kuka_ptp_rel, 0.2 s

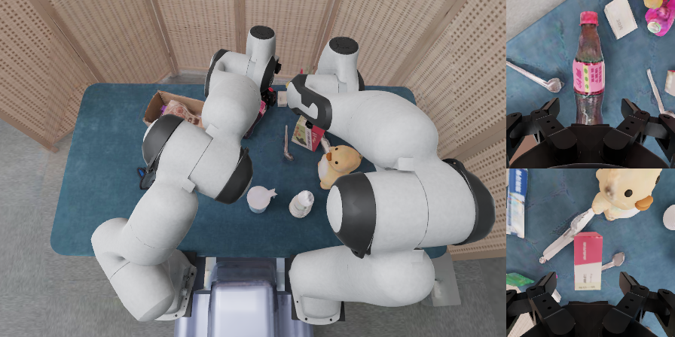R joints 4 0 -2 -134 0 134 74, 505 -231 204, 0 0 -100, -89 46 0, 85. L joints -51 39 30 -94 -22 124 -28, 609 -30 117, -5 3 -100, -48 -88 0, 85. Camera -15 -27 1081, 35 0 -94, 3 -100 1

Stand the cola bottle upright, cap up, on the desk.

L: PTP_REL {A1 0.96, A2 2.01, A3 -0.09, A4 3.46, A5 -0.41, A6 -2.71, A7 -1.27}
L: GRIP(85.0)
